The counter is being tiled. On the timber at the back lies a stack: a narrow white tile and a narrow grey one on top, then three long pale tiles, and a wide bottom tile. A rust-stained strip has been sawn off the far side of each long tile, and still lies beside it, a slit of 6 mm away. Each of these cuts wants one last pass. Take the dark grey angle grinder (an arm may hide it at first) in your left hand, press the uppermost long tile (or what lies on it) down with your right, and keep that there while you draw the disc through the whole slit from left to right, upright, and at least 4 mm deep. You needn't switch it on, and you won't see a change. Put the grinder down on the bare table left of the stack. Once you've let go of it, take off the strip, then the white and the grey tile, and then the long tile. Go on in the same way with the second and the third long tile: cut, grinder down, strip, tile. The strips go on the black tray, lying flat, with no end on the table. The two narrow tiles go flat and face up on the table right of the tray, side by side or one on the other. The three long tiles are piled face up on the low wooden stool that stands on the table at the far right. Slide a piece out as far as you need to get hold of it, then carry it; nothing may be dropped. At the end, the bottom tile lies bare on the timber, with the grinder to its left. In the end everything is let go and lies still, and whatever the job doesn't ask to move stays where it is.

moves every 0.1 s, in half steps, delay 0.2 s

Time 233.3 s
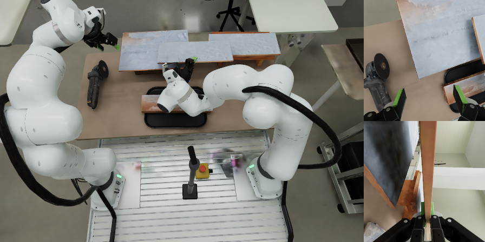C565 R513722449545508589500400508010e565643341 L408702445530593520595472485087e399630313

R563468526500498500491
R565470525
R565468525501500498491
R563470524499500498491
R561470526
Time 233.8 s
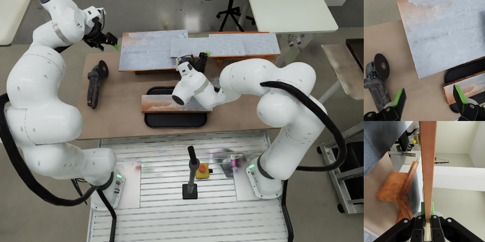C565 R530719456544511589501401512010e576637339 L408702446530593520595472485087e399630313

R564468528499498498491
R566468527
R563470526499500498491
R563468526
R563470526499500498491
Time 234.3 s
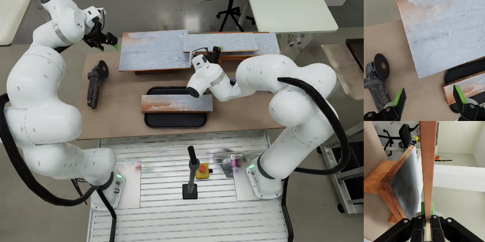C565 R549717463544515588500401517010e586633336 L408702446530593520595472485087e399630313

R565470525499498498491
R565472525498498499491
R565478523496500499491
R566488521493500498491
R561488516493500498491
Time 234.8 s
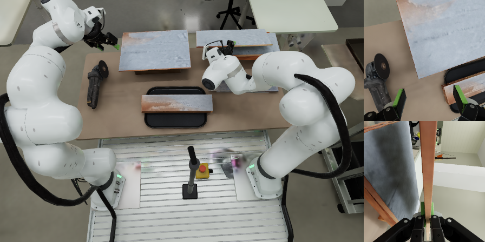C565 R567715469545520587500402522010e594631333 L408702446530593520595472485087e399630313

R536484511
R526486509499500498491
R521494509499498498491
R532498512498500499491
R530492512
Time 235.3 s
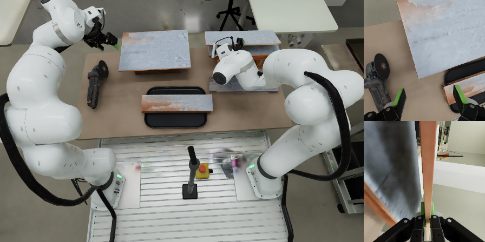C565 R578717471545526585500404529010e598631332 L408702446530593520595472485087e399630313

R515486510501500498491
R509488508
R510488507
R508490506
R502496506
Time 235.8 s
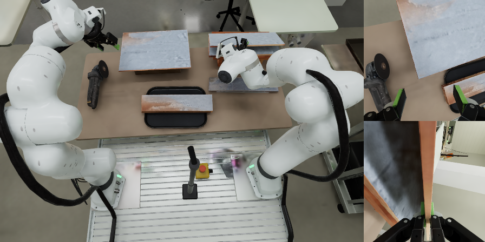C565 R584719472545529584500405532010e599631333 L408702446530593520595472485087e399630313

R499502504
R499502504
R499498504
R501494504
R501492504
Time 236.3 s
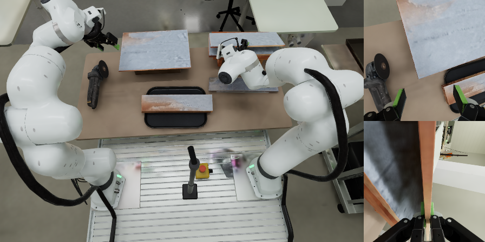C565 R585721472545528585500405531010e598631334 L408702446530593520595472485087e399630313

R501492504
R501492504
R501494504
R501496502
hold
hold
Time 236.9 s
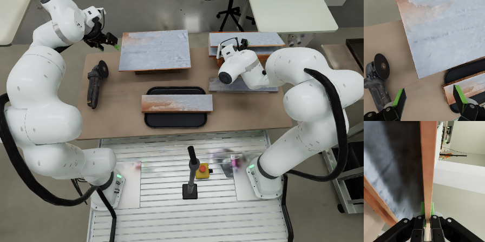C565 R585720473545527585500405530010e598631334 L408702446530593520595472485087e399630313

hold
R500498500498500499491
R498498501496500499491
R501498502492500500514
R501498502490500501514
R501508502480500502527
R500516500469500500519
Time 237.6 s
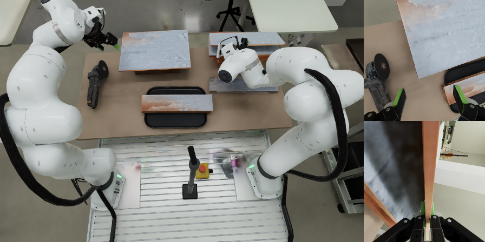C565 R585720473546529584499406533014e598631334 L408702446530593520595472485087e399630313

R501520498463500500516
R500520494460500499507
R501520489461500501508
R499516488463500502500
R499510482473500501500
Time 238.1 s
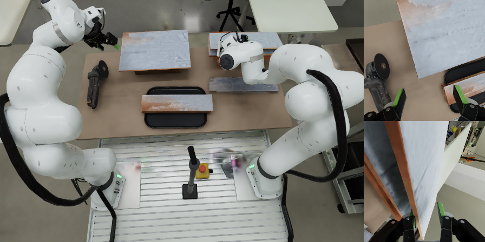C565 R585723473546548575498416555042e599631333 L408702446530593520595472485087e399630313

R497506474481500499500
R498494465487498499500
R497484461490500501500
R498452457
R497438451
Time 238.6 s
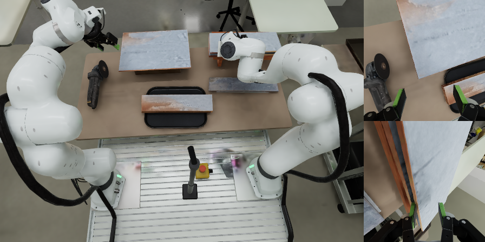C565 R585725467546563562499430572045e601630332 L408702446530593520595472485087e399630313

R490420449496498501517
R486418452496498501517
R478420458496500501535
R476426461498500501526
R482450474498500501524
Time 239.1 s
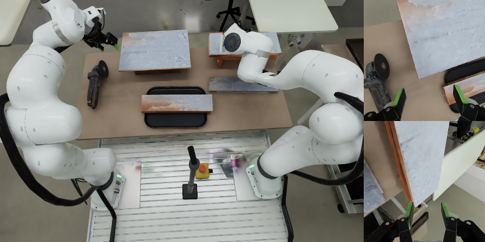C565 R584702456546564562498431572060e611630316 L408702446530593520595472485087e399630313

R489474482496500501515
R494498493496500501507
R493504498
R495510497
R496510499
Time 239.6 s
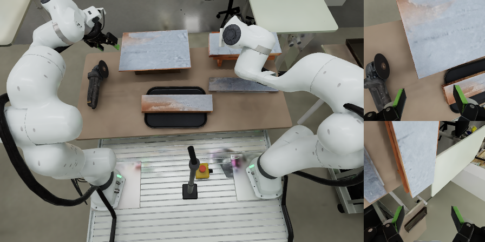C565 R581691451547564561499431572088e614630311 L408702446530593520595472485087e399630313

R496510499
R496508499
R498504499
hold
hold
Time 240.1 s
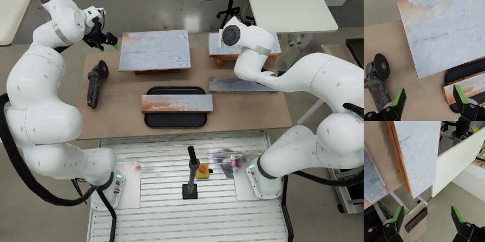C565 R581692451546564561499432573088e614630311 L408702446530593520595472485087e399630313

hold
hold
hold
hold
hold
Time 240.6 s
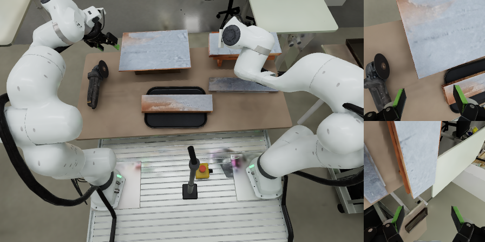C565 R580692451546565561499432573088e614630311 L408702446530593520595472485087e399630313

hold
hold
hold
hold
hold
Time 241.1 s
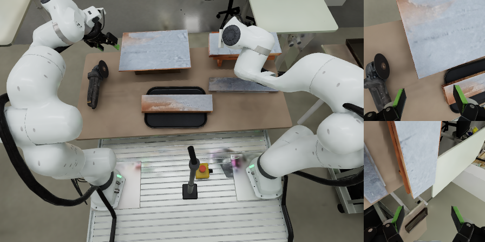C565 R580692451546565561499432573088e614630311 L408702446530593520595472485087e399630313

hold
hold
hold
hold
hold
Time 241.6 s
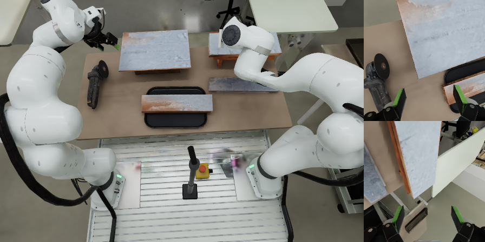C565 R580692451546565561499432573088e614630311 L408702446530593520595472485087e399630313

done
